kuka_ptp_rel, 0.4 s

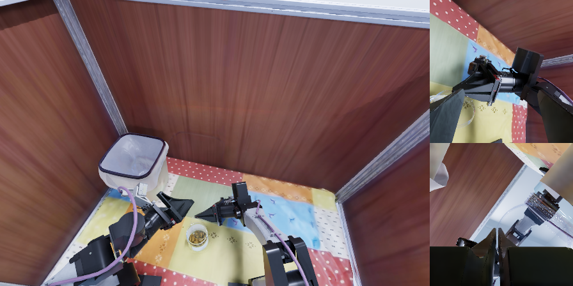R joints 15 86 42 -16 -62 84, 224 4 150, 0 92 -40, -77 -25 -58, 2. L joints -50 35 44 -24 -23 -64, 202 51 286, 88 -42 -24, -5 -57 82, 87. Camera -45 -56 871, 67 2 -74, 7 -100 3

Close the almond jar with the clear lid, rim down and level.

R: PTP_REL {A1 0.13, A2 -0.26, A3 0.09, A4 -0.18, A5 0.22, A6 0.09}
R: GRIP(0.0)
L: PTP_REL {A1 -0.25, A2 0.03, A3 -0.11, A4 0.01, A5 -0.22, A6 -0.15}
L: GRIP(87.0)
